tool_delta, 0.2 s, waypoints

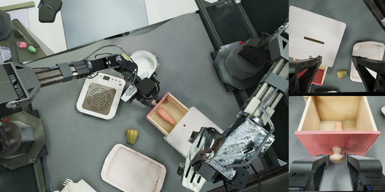R 29 697 130, 58 64 -50, -66 1 -75, 25. L 125 572 -48, -1 100 0, -42 -1 -91, 60. Camera 756, -1 98 21, 100 1 0

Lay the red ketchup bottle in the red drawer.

R500500500500500500475 L503504501500500500501
